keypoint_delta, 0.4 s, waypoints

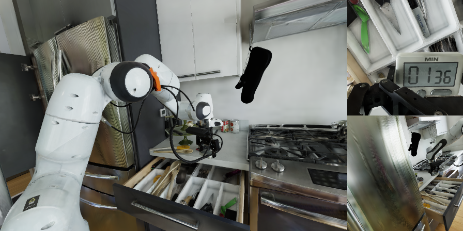R 158 376 751, 1 100 -2, -58 2 81, 84. Camera 431, -2 17 98, 100 9 0

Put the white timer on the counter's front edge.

R500509568500502542495498468
